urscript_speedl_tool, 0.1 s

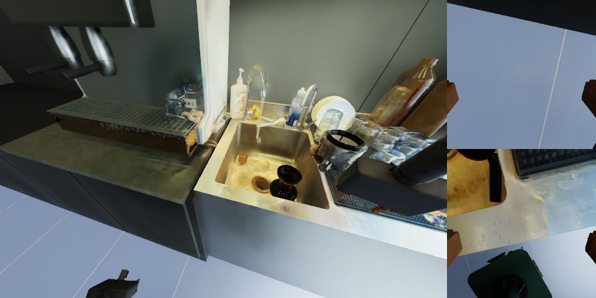R 363 351 211, 13 97 22, 86 0 -50, 72. L -422 896 135, 0 90 44, 100 3 -5, 72. Base. Head 0 38. Camera 455, 1 63 78, 100 -1 0

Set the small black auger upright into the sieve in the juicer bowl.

speedl(in_tool([0.000, 0.000, 0.000, 0.00, 0.00, 0.00]), a=5) # right
rq_move(0) # right
speedl(in_tool([0.000, 0.000, 0.000, 0.00, 0.00, 0.00]), a=5) # left
rq_move(0) # left
set_base([0.044, 0.020, 0.07])
set_head([0.00, 0.00])
